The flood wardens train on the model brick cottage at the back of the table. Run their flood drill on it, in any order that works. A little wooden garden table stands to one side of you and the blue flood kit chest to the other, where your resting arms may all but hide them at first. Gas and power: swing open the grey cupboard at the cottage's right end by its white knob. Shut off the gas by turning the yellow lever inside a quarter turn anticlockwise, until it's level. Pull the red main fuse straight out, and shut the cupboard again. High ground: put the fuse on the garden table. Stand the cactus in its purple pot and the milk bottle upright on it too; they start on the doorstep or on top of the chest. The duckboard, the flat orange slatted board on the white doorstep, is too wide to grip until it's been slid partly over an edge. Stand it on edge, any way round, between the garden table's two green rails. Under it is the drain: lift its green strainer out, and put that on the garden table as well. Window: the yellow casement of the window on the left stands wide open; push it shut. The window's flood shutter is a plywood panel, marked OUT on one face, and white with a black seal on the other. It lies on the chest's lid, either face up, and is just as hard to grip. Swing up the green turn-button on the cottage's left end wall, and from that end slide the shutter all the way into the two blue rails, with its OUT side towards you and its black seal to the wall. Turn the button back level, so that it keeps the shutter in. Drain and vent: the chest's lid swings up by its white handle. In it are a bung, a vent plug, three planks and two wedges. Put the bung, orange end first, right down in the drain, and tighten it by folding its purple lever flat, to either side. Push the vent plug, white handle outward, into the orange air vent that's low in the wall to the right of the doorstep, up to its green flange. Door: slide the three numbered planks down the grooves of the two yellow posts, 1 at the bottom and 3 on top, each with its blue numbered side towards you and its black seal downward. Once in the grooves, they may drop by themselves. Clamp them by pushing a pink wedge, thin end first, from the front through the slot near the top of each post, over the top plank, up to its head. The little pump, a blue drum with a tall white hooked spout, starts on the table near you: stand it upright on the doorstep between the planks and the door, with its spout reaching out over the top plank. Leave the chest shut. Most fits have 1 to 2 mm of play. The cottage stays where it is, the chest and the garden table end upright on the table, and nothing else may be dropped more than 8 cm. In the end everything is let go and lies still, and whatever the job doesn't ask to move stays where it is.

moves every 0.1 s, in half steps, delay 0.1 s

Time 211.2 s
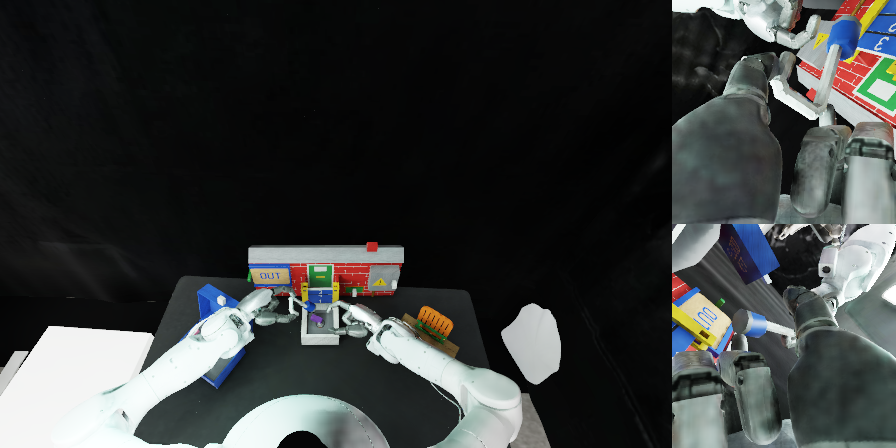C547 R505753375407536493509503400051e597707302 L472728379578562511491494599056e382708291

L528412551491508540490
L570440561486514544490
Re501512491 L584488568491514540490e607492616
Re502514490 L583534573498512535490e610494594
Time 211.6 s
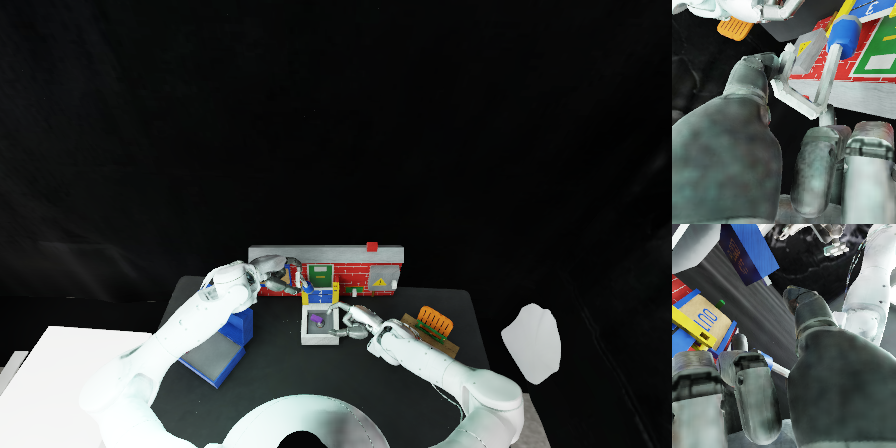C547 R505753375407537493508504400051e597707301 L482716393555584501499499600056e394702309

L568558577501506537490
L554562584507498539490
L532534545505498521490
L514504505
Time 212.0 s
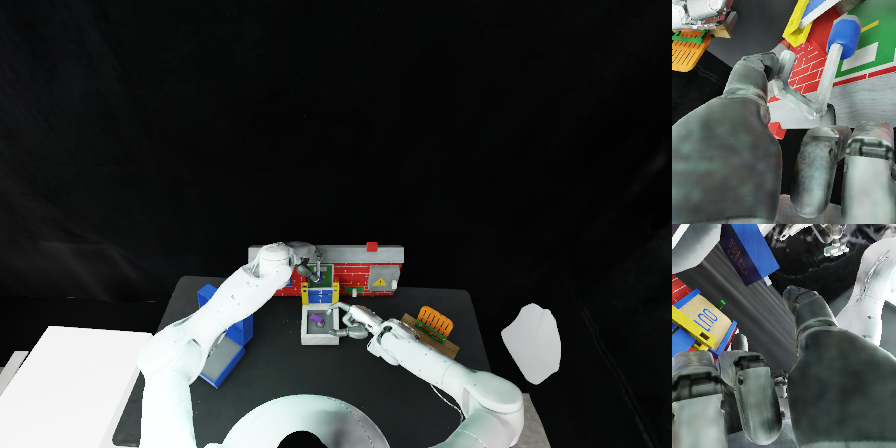C547 R505753375407536493508503400051e597709300 L494728407534594502501497600056e413700323

hold
hold
hold
L500526500
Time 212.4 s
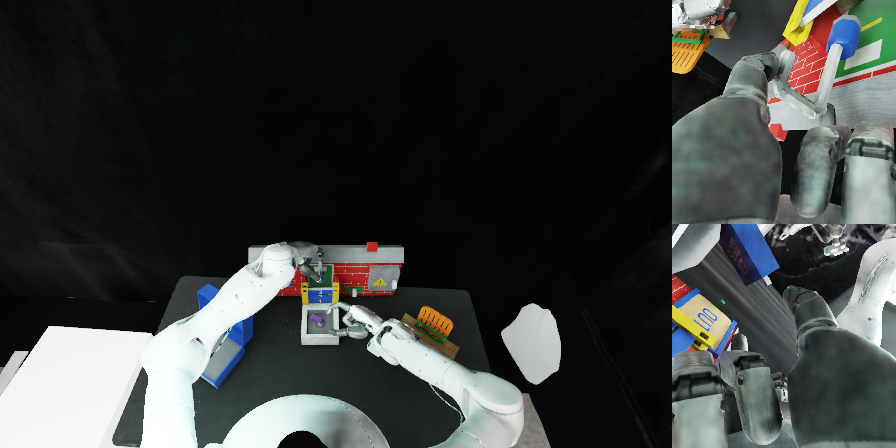C547 R505753375407536493508503400051e597709300 L493728407533594502500497600056e414700323

L500554500497500500490
L501574498
L503584500
L501580498
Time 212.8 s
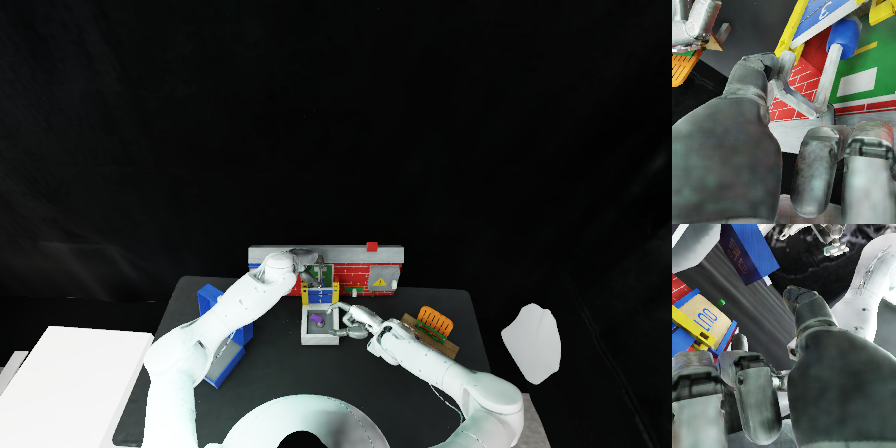C547 R505753375407536493508503400051e597709300 L493743408533594502500498600056e415704322

L501574498
L501548498
L501524498e506518495
L500508500e505514496
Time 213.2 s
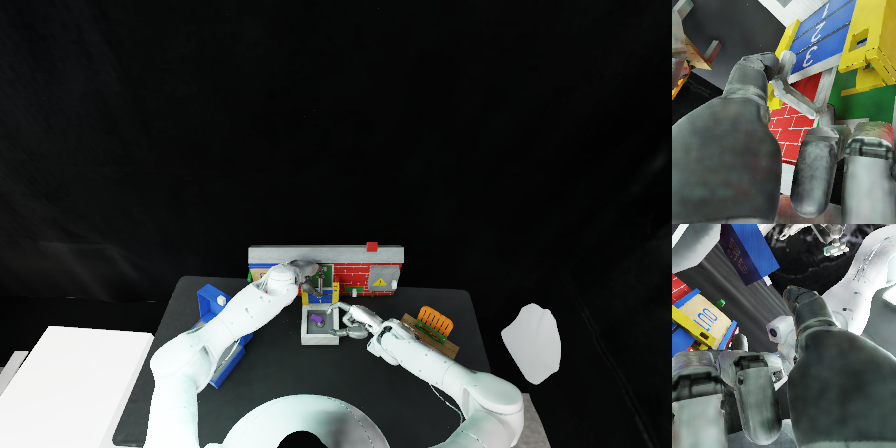C547 R505753375407536493508503400051e597709300 L493753408533594502500498600056e416708321

L502504497
hold
hold
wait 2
L500502500500500500514
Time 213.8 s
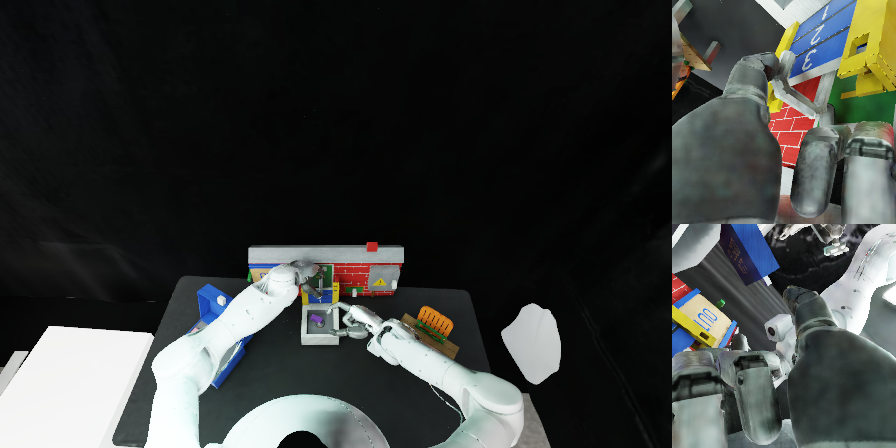C547 R505753375407536493508503400051e597709300 L494754407533594501500498600056e417709320

L500504500500500500511
L500502500500500500505
hold
L500490500
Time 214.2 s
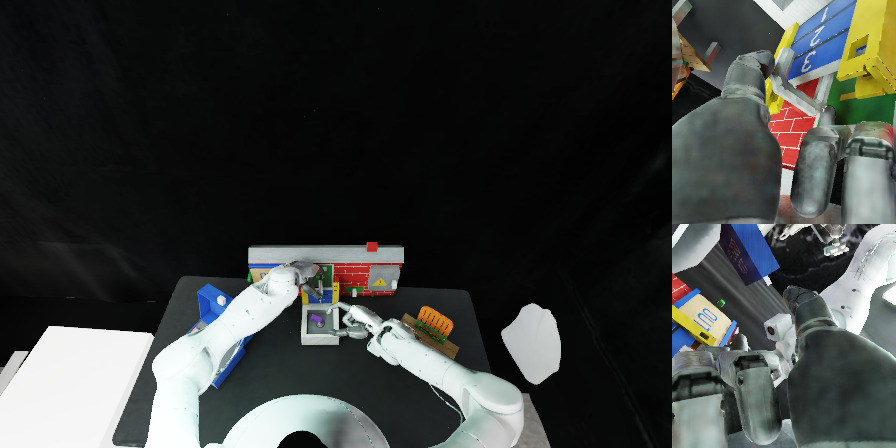C547 R505753375407536493508503400051e597709300 L494754407533594501500499600063e417709320

L500478500
L499472502
L499472502
L500484500
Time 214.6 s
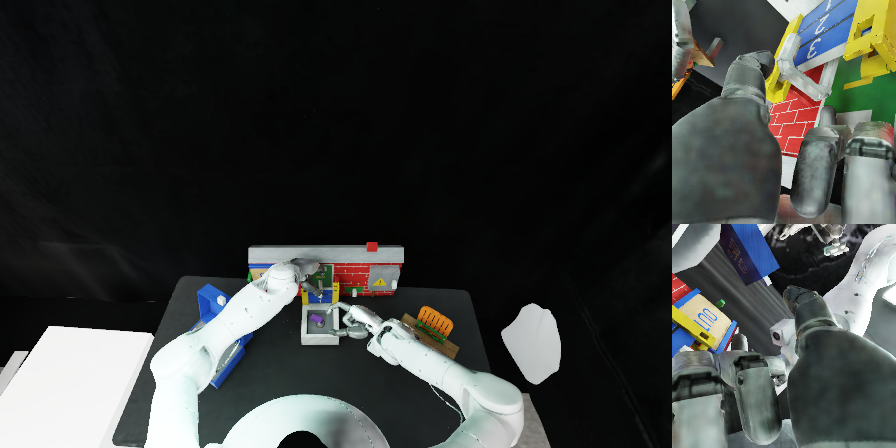C547 R505753375407536493508503400051e597709300 L494749407533594501501498600063e416708321

L500496500
hold
hold
L492478477501498498460
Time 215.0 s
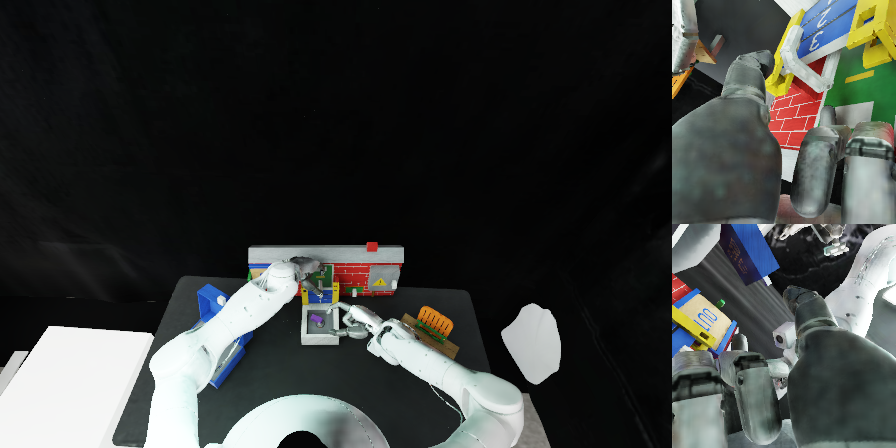C547 R505753375407536493508503400052e597709300 L494748407533594501500498600063e414708320

L485458455504496498460
L462484425510492497487
L443512397515488493500
L431524393515480489500
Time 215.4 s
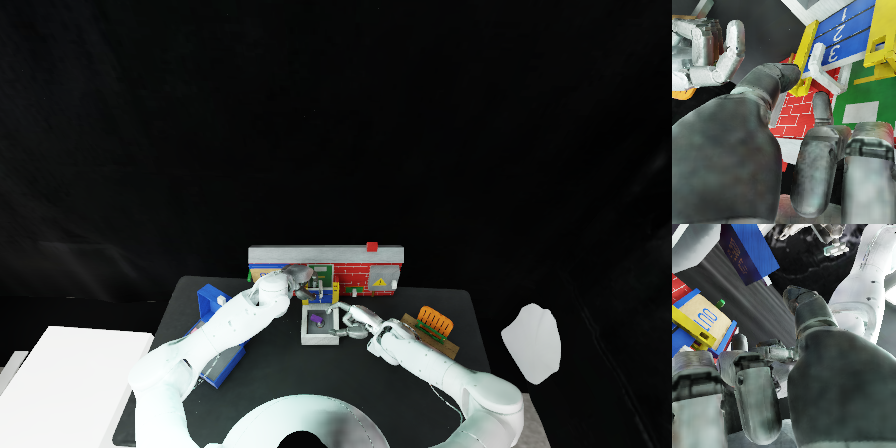C547 R505753375407536493508503400052e597709300 L487744391537592511495491599022e403714308

L429524396516476487500e453612350
L423526400513474485500e495644311
L406536390509466480500e489602289
L392538393509460477500e475542292
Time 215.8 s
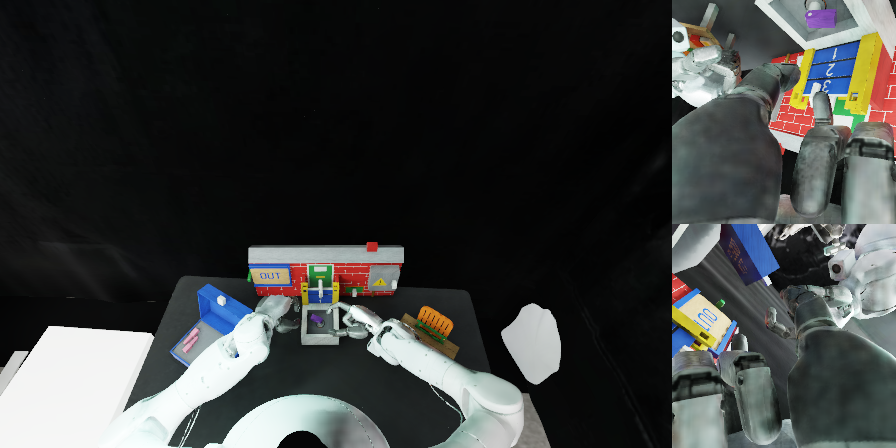C547 R505753375407536493508503400052e597709300 L472748371544586528475482595022e392728278

L392538403506460475500e467492313
L397538421500462476500
L395536434500462476500
L388534451496464478500e516472379
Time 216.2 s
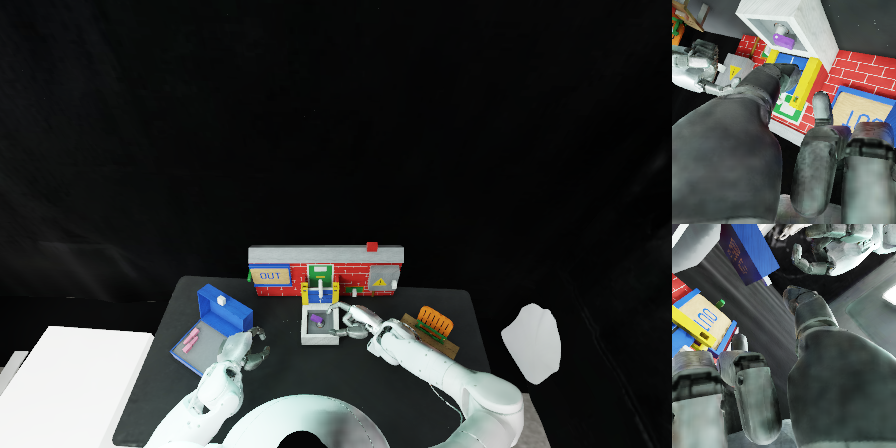C547 R505753375407536493508503400052e597709300 L448755353549575545444487582022e388728244

L383534465490466479500e539488395
L381536478487468484500
L378532490486472488500
L378528503486476495500e515502481
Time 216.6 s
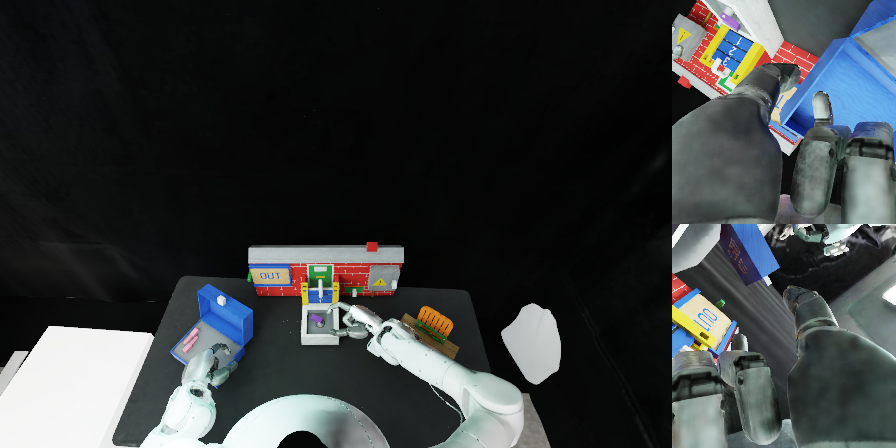C547 R505753375407536493508503400052e597709300 L422762348547573550425502566022e391724228

L380530514487480501500e513514502
L383530528491482506500
L384528536492482511500
L391530548499480516500
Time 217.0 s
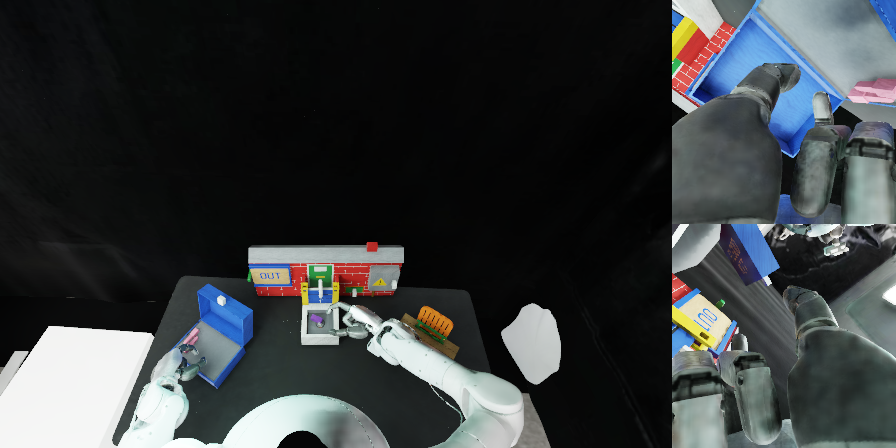C547 R505753375407536493508503400052e597709300 L395769354536579550416504554022e392726231

L395534559505478521500e509538557
L443516536505486511500e513530534
L493500510
hold
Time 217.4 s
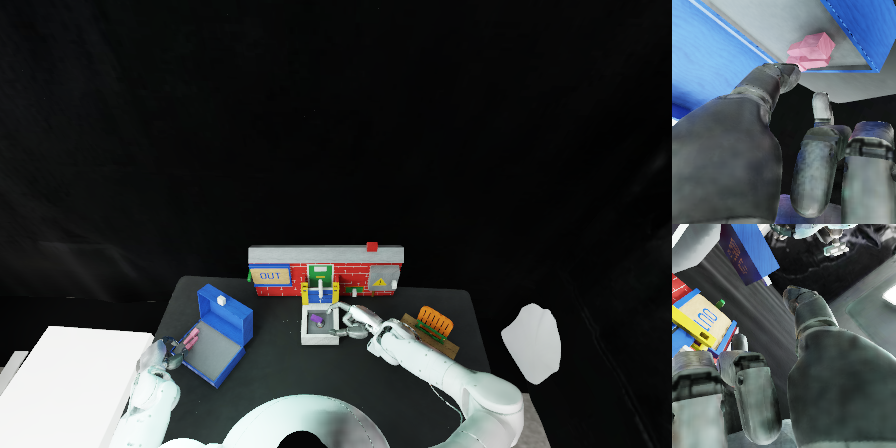C547 R505753375407536493508503400052e597709300 L382774361524580555411495545022e392730238

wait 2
L504520505
L506542512
L506540512
L505530511500498500500e525526513
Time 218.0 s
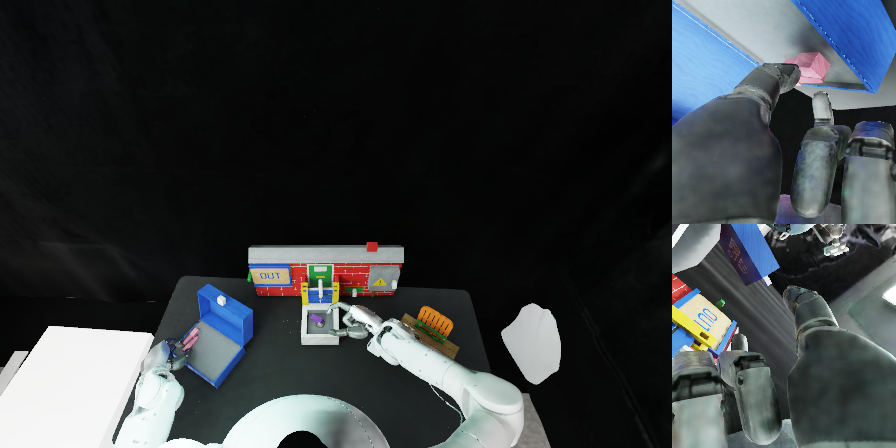C547 R505753375407536493508503400052e597709300 L383780363523580555411495545022e394732240

L504518508e529524508
L505510503
L502506501
hold
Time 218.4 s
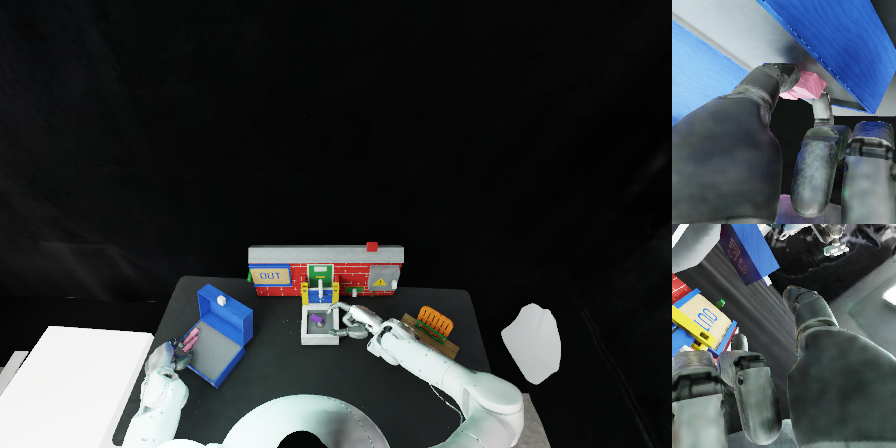C547 R505753375407536493508503400052e597709300 L384783364523580555410496544022e397735242

hold
hold
L500498500502500501485
L500500500500500500485
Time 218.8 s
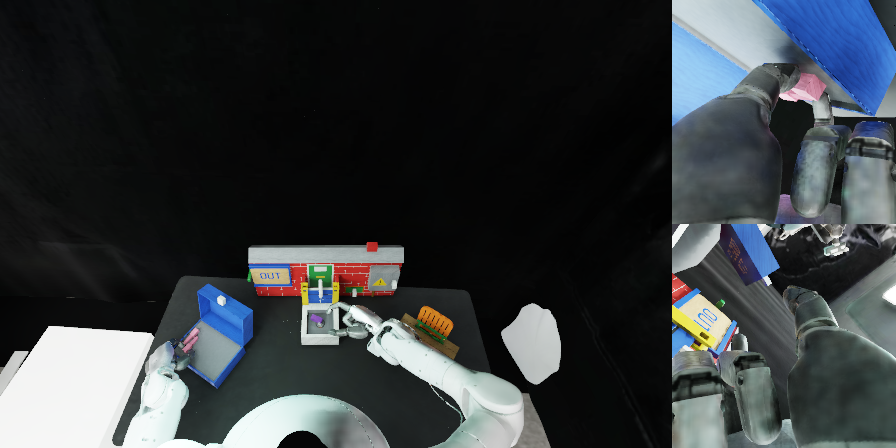C547 R505753375407536493508503400052e597709300 L384783364523580555410495544013e397735242

hold
hold
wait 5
L500472500
L500444500
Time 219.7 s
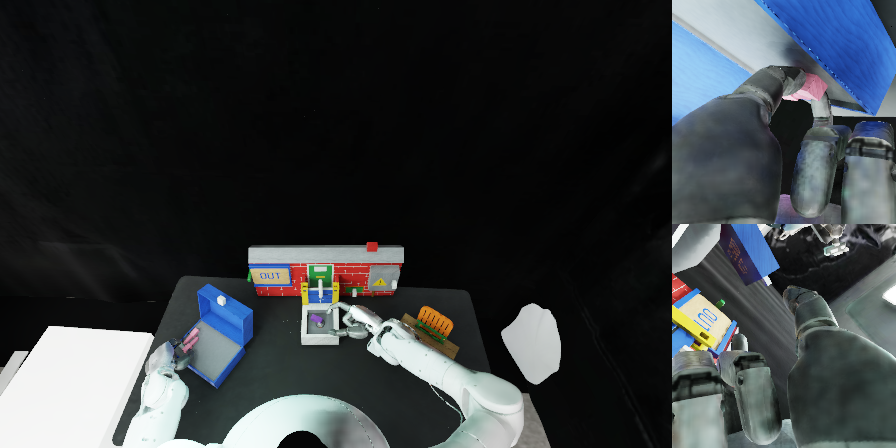C547 R505753375407536493508503400052e597709300 L384781364523580555410496544013e398736240

L538442485508498481490
L577450471515496461490e562522450
L593458468518494454490e583530448
L602458469520494451490
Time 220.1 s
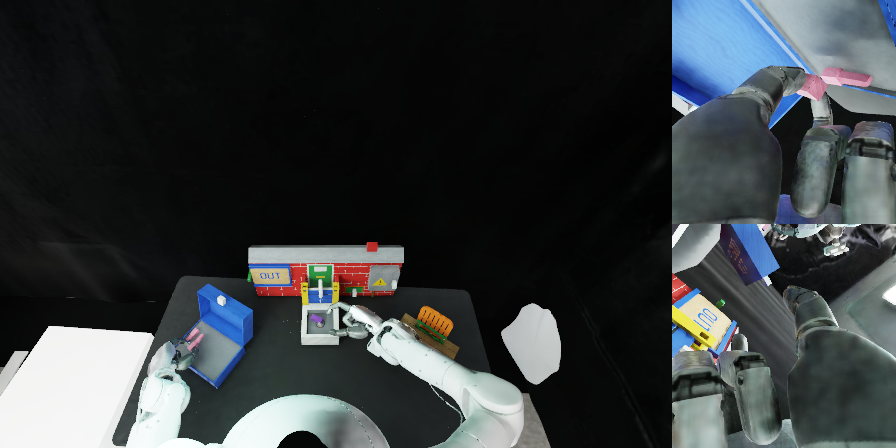C547 R505753375407536493508503400052e597709300 L398769359540567562410514542013e406737233

L605458476520498451490
L606458481518500449490
L606458491512502448490
L608458502508504447490e560516498
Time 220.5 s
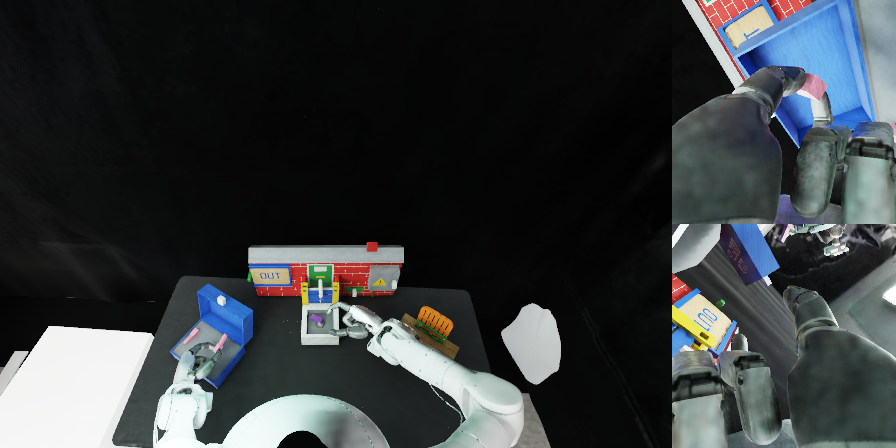C547 R505753375407536493508503400052e597709300 L422760355561539569422543546013e420740227

L609464515500506444490e548522519
L608468524494508442490
L606472537486510444490
L605480549479510446490e347488593
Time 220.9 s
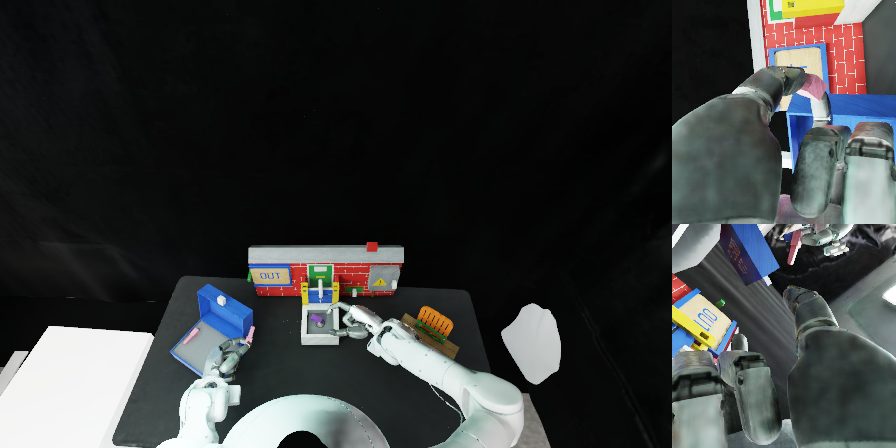C547 R505753375407536493508503400052e597709300 L446753360576511564452575546013e422743235

L598492559473506452490
L589502565465506459490
L585504577465500463490e452482652
L578510584465494470490
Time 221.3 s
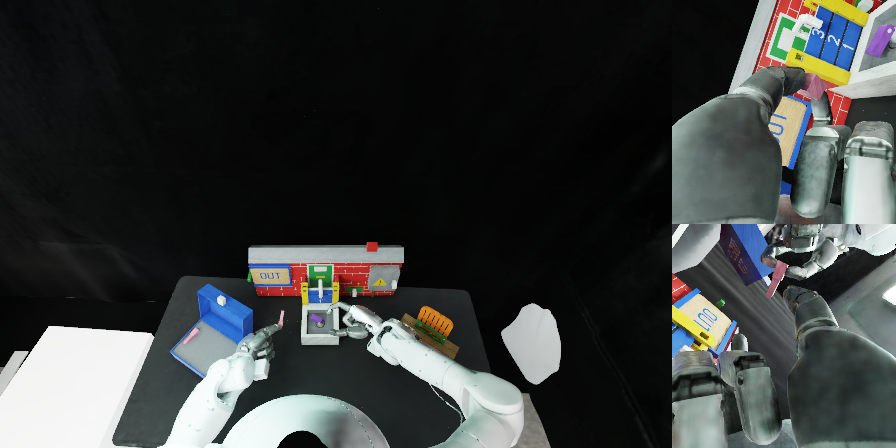C547 R505753375407536493508503400052e597709300 L468753374580498560484596524013e403741262

L576514587464490478490
L575518589463486484490e545482631
L539506552481492492490e526486574
L508494513
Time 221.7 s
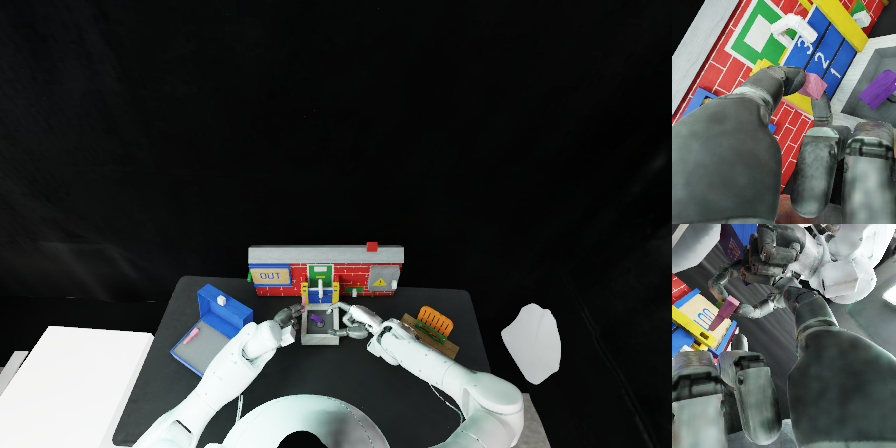C547 R505753375407536493508503400052e597709300 L481757390575503566496600501013e407738285

hold
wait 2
L500500500494498501490
L497500500490496500490
L498498506494498498490
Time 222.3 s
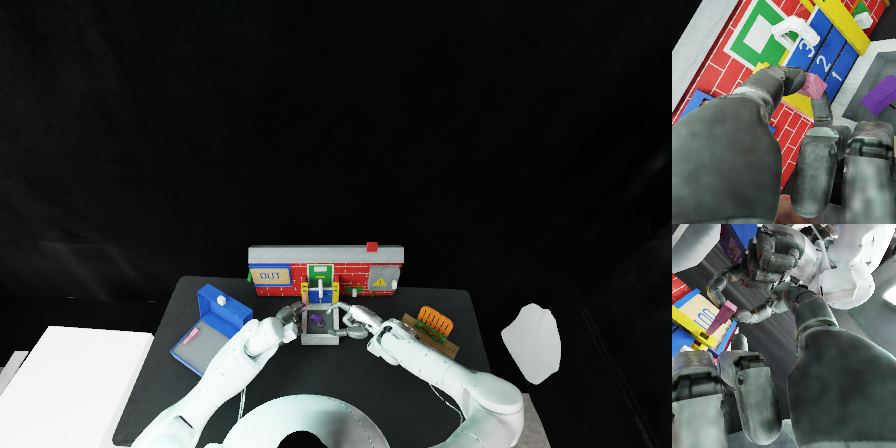C547 R505753375407536493508503400052e597709300 L481757390574505567496600497013e407737288

L500498507
L500498507e486482517
L501500508e482478522
L496500512
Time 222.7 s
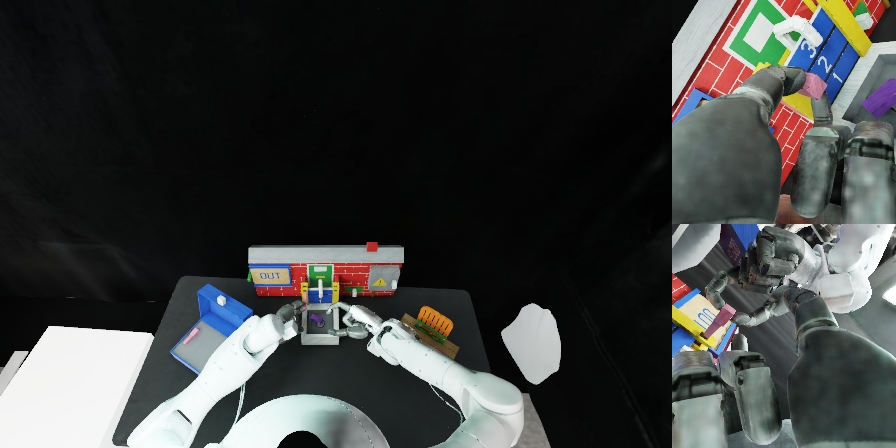C547 R505753375407536493508503400052e597709300 L481757392574505567497600496013e405735291

L499498509
L499498504
Le493492507
Le494492505
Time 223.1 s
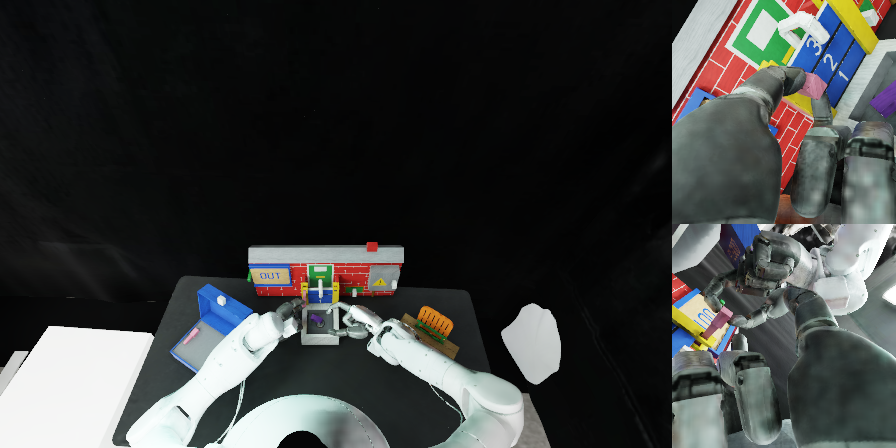C547 R505753375407536493508503400052e597709300 L481757393574505567497600496013e405734292

hold
hold
L500500510
L500500522
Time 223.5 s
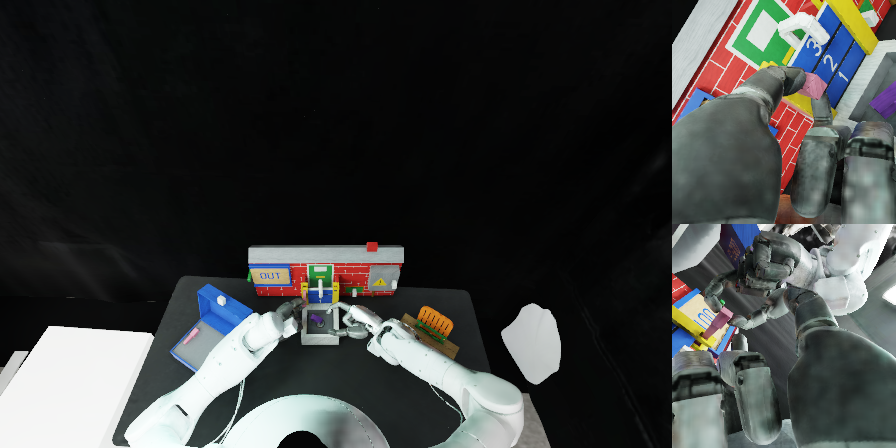C547 R505753375407536493508503400052e597709300 L481757394574506567496600496013e404732294

L502498526
L502498526e495476528
L500496522e491472528
L497496518
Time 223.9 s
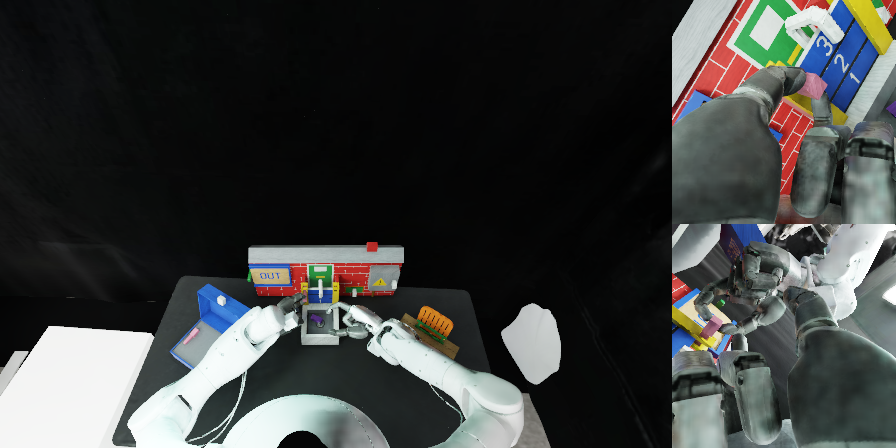C547 R505753375407536493508503400052e597709300 L481757399574506567496600496013e405730298

L500498510
hold
hold
hold
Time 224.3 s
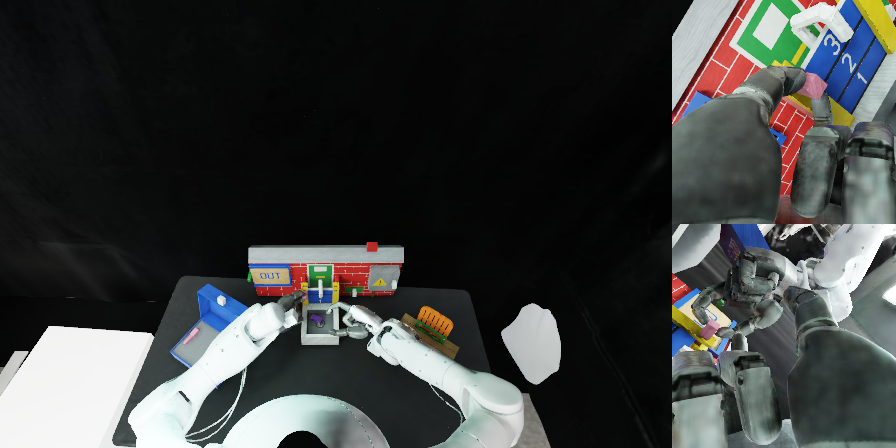C547 R505753375407536493508503400052e597709300 L481757400574506567496600496013e405729299

L499498502
L499498504
hold
Le494490505
Le494490505
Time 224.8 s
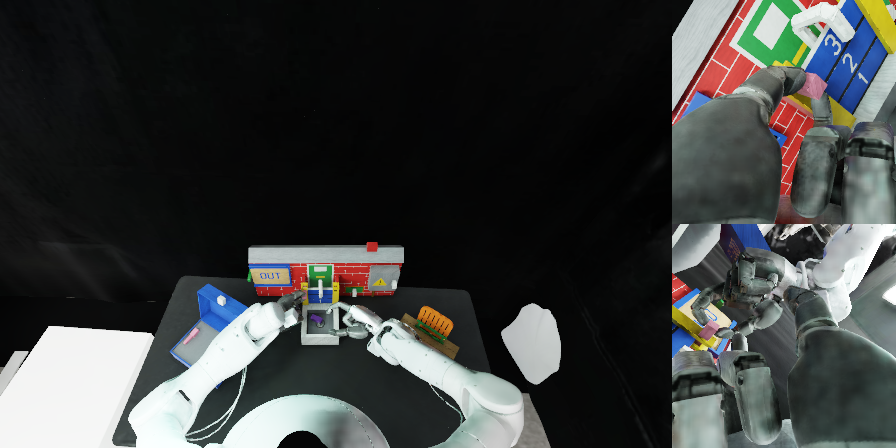C547 R505753375407537493508503400052e597709300 L481757401574506567496600496013e405728300

hold
hold
L500500503
hold
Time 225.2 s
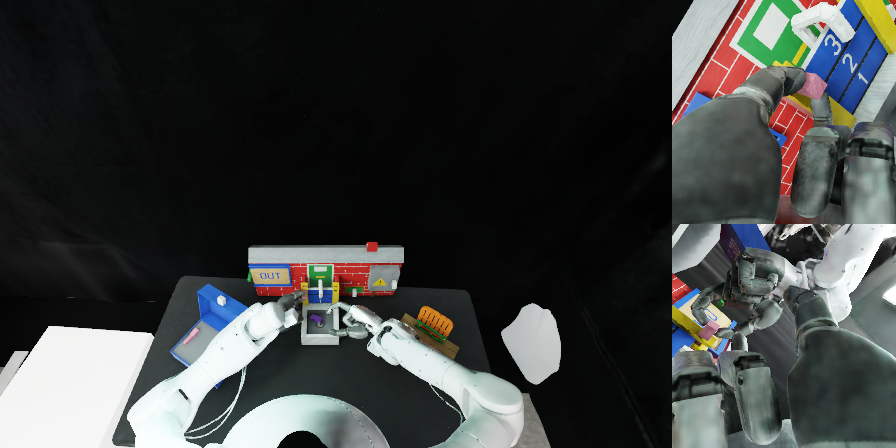C547 R505753375407537493508503400052e597709300 L481756401574506567496600496013e404727300

Le493490507
Le494490505
hold
L500500500500500500526
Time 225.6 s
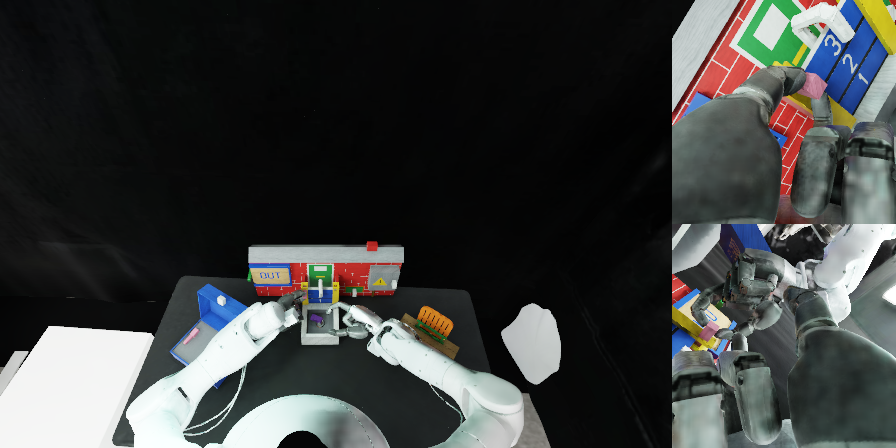C547 R505753375407537493508503400052e597709300 L481756401574505567496600496013e404726301

L500500500500500500526
L498502499500500500517
hold
hold
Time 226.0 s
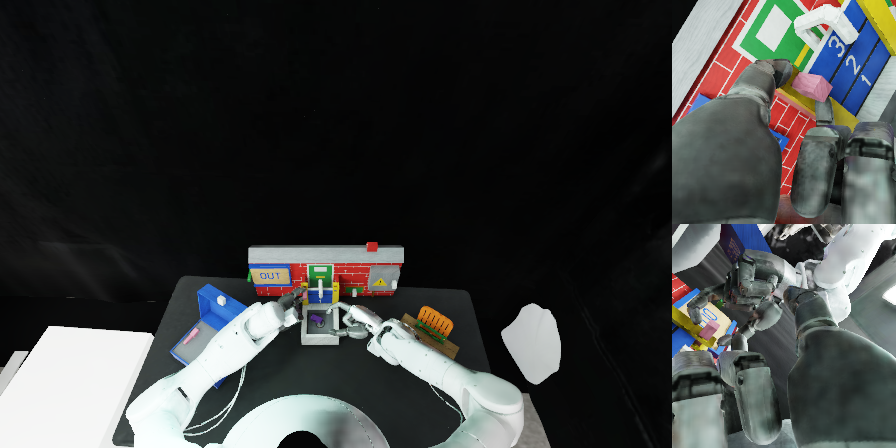C547 R505753375407537493508503400052e597709300 L481756401574505567496600496035e403726301

hold
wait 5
L478500482
L456500462
L468502475
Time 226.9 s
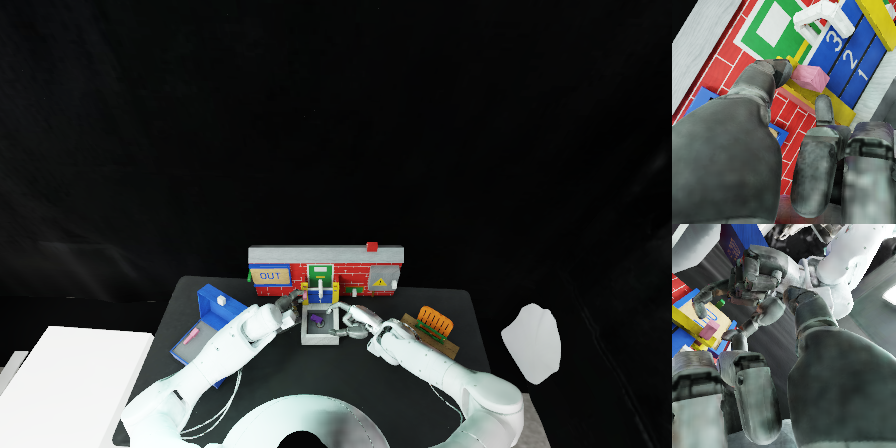C547 R505753375407537493508503400052e597709300 L476756397574505567497600496035e401726299

L492502494
hold
hold
hold
L481498457521494519486
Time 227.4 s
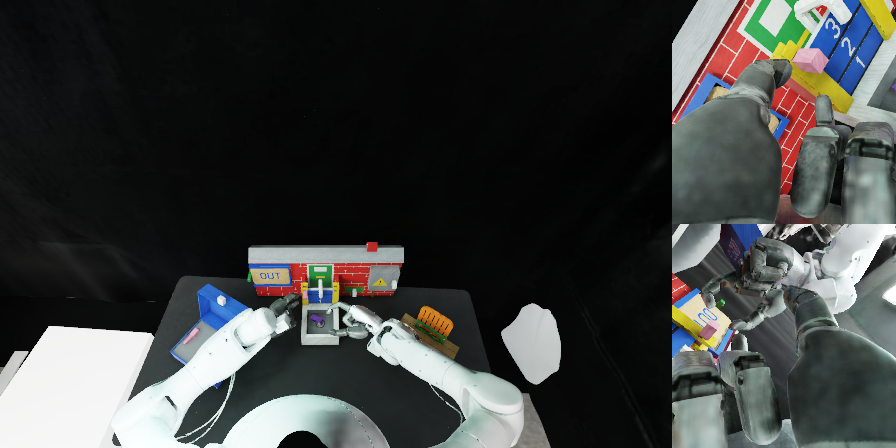C547 R505753375407537493508503400052e597709300 L475756396574505567496600496035e396726293

L460496414544488538486
L448502403545488544500
L446500406542488544500
L441500413541488546500
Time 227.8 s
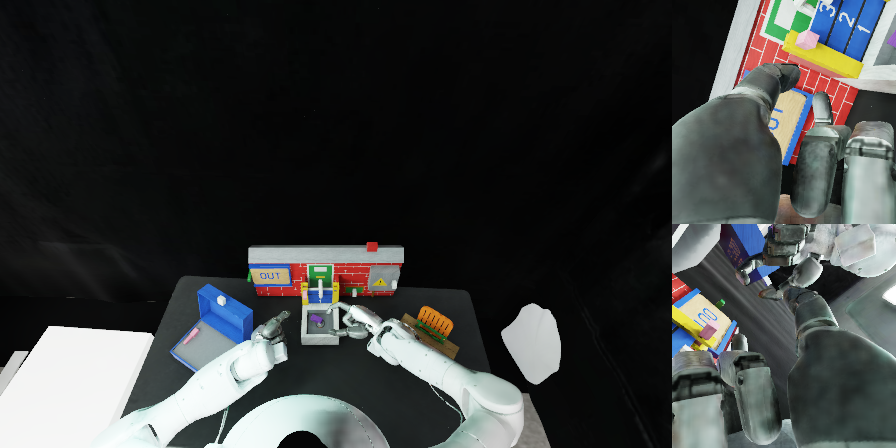C547 R505753375407537493508503400052e597709300 L465754377567502574465589530022e391730276

L436500416536484550500e539556337
L415498412539480559500e531530336
L399498407541480568500e521502341
L393500420533482572500e508480366
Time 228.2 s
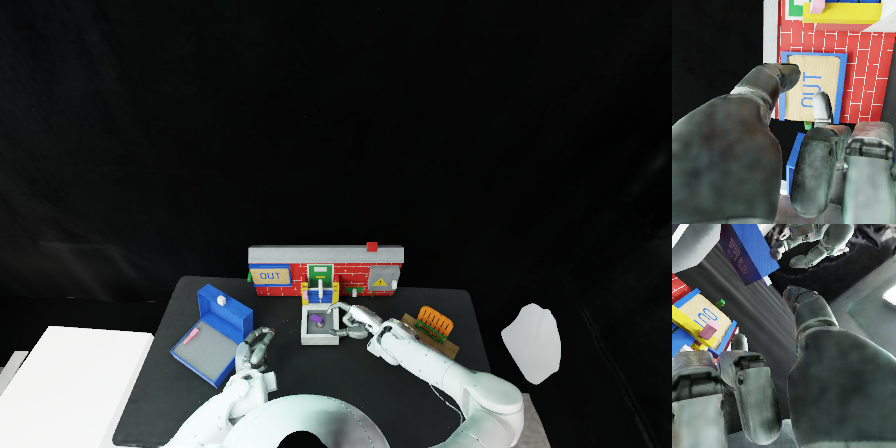C547 R505753375407537493508503400052e597709300 L451753362557504582432559545022e393734251

L399502439522484567500
L397504459511486561500
L391506470505488562500e491464447
L387514487498492562500e482462466
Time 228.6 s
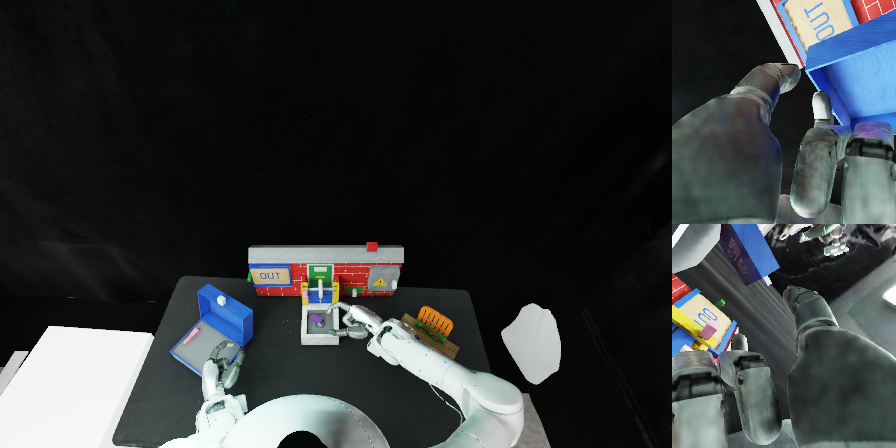C547 R505753375407537493508503400052e597709300 L427753352542520588409512541022e391727234

L382524501489494561500
L386532520478500556500
L393540535470504550500e477482516
L403546552464510541500e481494531
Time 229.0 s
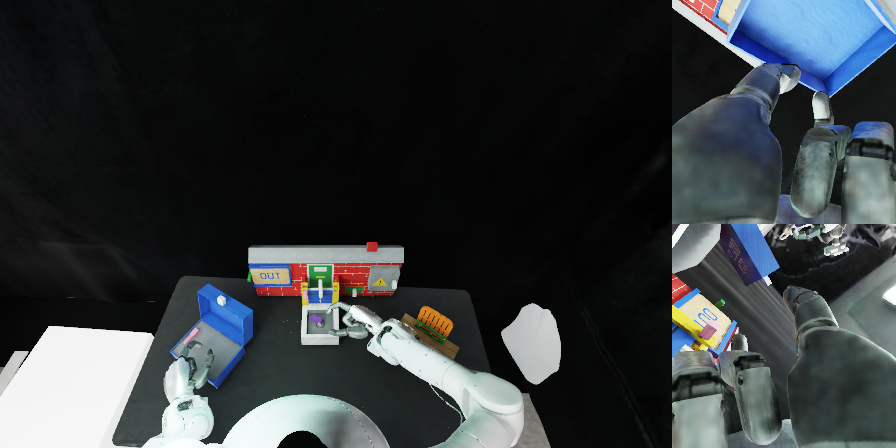C547 R505753375407537493508503400052e597709300 L402760356527549583412478542022e383719236

L410552566458514532500
L423548583454522527500
L433548589451524522500
L463520552475514512500
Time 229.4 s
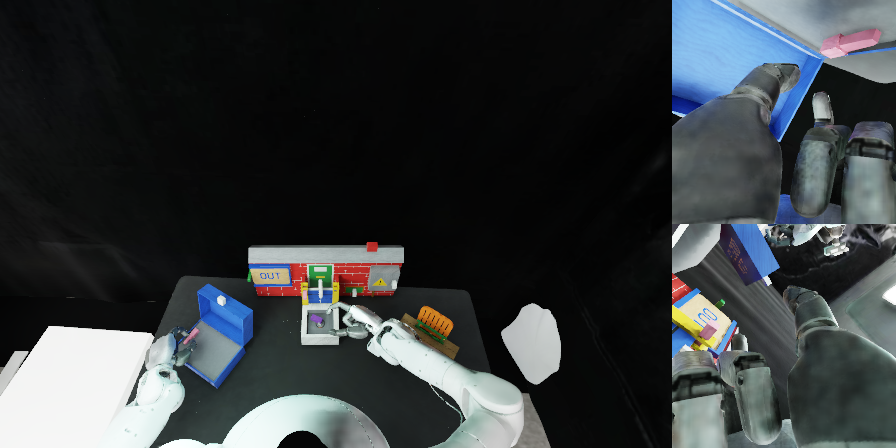C547 R505753375407537493508503400052e597709300 L385773372525580554424481563022e378716248

L492496514
hold
hold
hold
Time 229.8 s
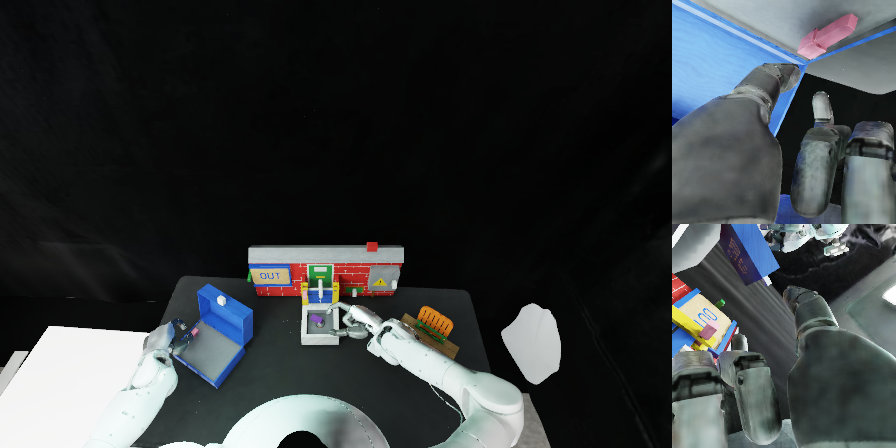C547 R505753375407537493508503400052e597709300 L384773374525581553426481564022e377716254

L504522505500498500500
L506544509
L506538512
L505528511
L503518507
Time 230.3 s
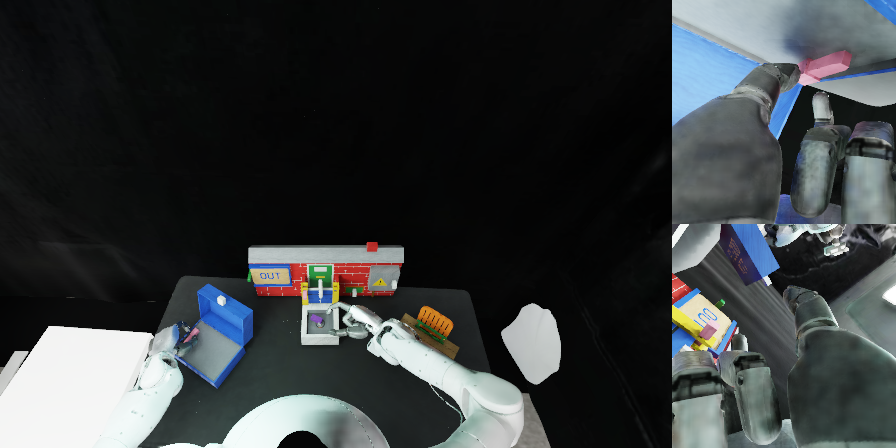C547 R505753375407537493508503400052e597709300 L385781376524581553425481563022e380721256

L502510504
L500504503
hold
hold
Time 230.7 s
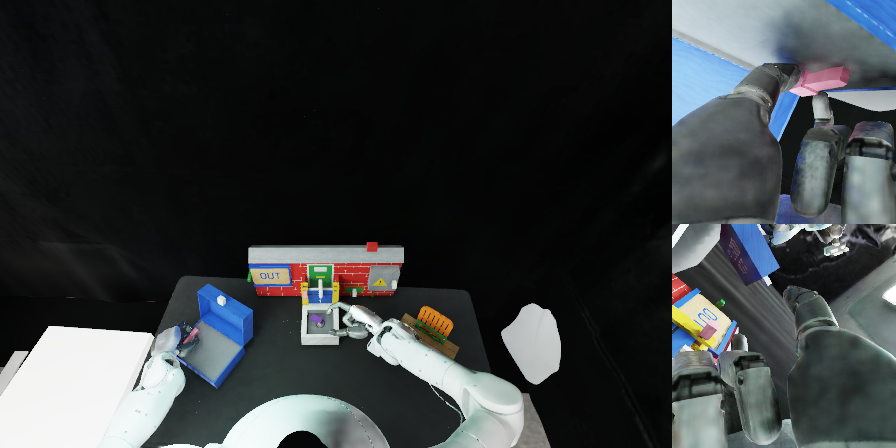C547 R505753375407537493508503400052e597709300 L385783376525581553425481563022e381722257

hold
L500500500500500500485
L500500500500500500485
L500500500500500500495
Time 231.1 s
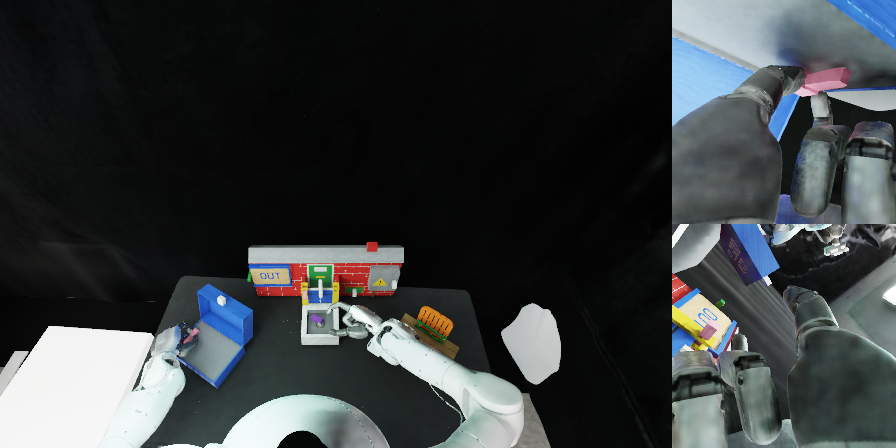C547 R505753375407537493508503400052e597709300 L385783376525581553425481563014e381722257

L500500500500500500495
L500500500500500500495
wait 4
R474504489472496505469 L500470500
R447506478444494510469 L503442500
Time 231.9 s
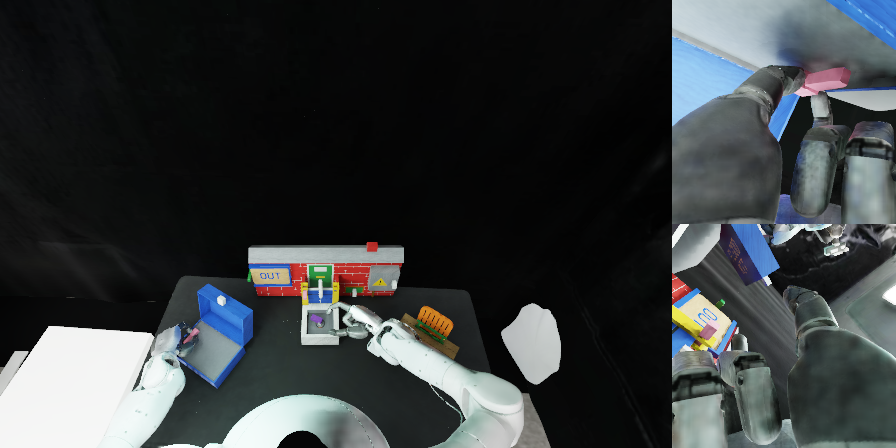C547 R503754374407534489509494401032e596709301 L386780376525581554425481563014e379719257

R437504475439492514491 L531440483480518493490
R438504476439492514500 L563446466462534488490
R440506475440492512500 L575446462458540487490
R438506474439492514500 L584450461456542486490
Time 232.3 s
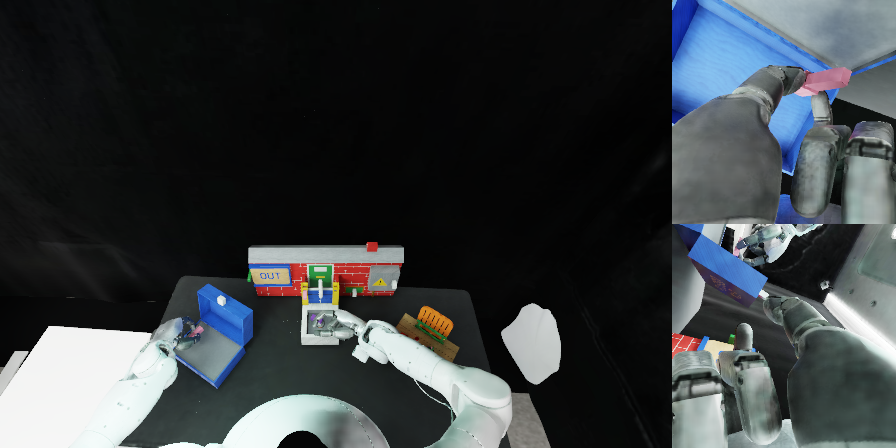C547 R490755368405515472518450415020e591712305 L398768370540588526440504580014e373708258

R437506475439492514500 L590448458461548490490
R437504475439492514500 L595448454467552494490
R438504474439492514500 L596454450479554505490
R438506474439490514500 L597458448489558512490
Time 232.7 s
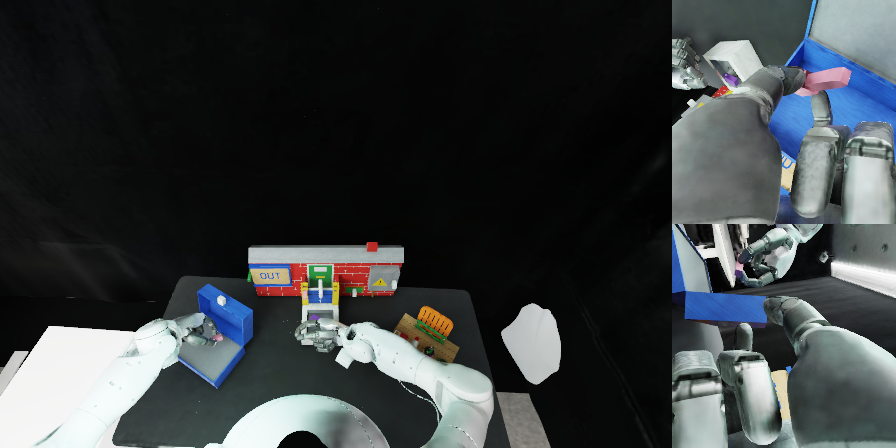C547 R476757363407489465529419449020e582717308 L419757360545588487475527593014e371702265

R440506475439490514500 L587466456496558524490
R438506474440492512500 L577472466500554532490
R437506475439492511500 L567478481498550538490
R437504475438492512500 L559482492496546544490
